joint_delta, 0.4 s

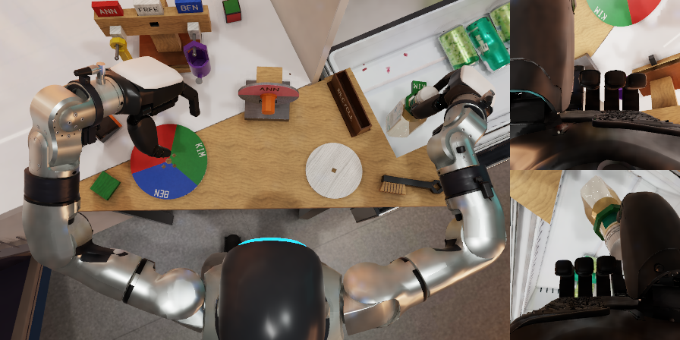R joints -60 -78 49 10 14 54 27, 384 -331 45, 44 45 -78, 70 -71 -2, 36, tips -65 74 187, -70 128 192, -56 85 122, -74 95 116, -93 101 109. L joints -91 85 -53 16 -28 -13 -77, 281 155 187, -31 -40 -86, -83 55 5, 73, tips -25 -49 200, -26 -141 207, -29 -83 134, -49 -87 131, -70 -93 128. Camera 81 27 878, 18 0 -98, -1 -100 0

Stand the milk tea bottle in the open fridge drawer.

R591570477547521444381484i500500500 L500500500500500500500508t500499500i500501500
